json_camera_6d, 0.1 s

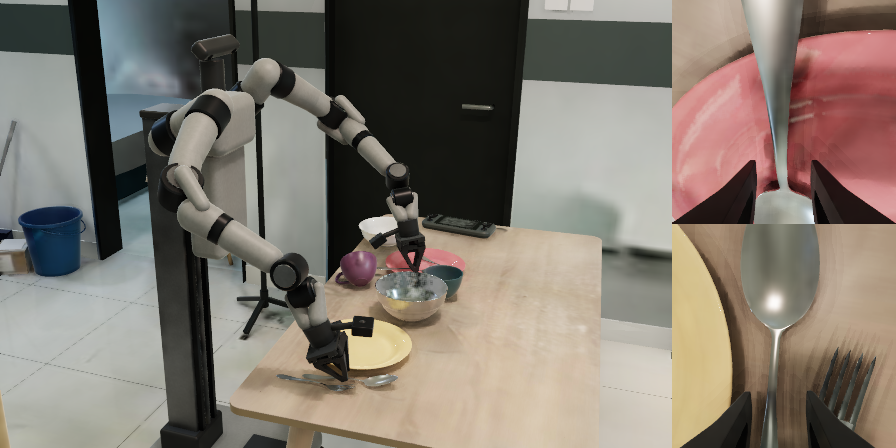R 15 304 1541, 44 81 38, -14 47 -87, 27. L 213 117 2053, 16 97 19, -11 -17 98, 28. Camera 840, 0 -94 -34
{"right": {"position": [0.015, 0.304, 1.541], "rotation": [0.887, -0.333, -0.321, -0.136, 0.474, -0.870], "gripper": 0.027}, "left": {"position": [0.213, 0.117, 2.053], "rotation": [-0.981, 0.178, -0.077, -0.109, -0.175, 0.979], "gripper": 0.028}}

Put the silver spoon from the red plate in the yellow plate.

{"right": {"position": [0.018, 0.309, 1.546], "rotation": [0.886, -0.334, -0.322, -0.133, 0.482, -0.866], "gripper": 0.024}, "left": {"position": [0.212, 0.123, 2.053], "rotation": [-0.982, 0.174, -0.076, -0.106, -0.175, 0.979], "gripper": 0.025}}
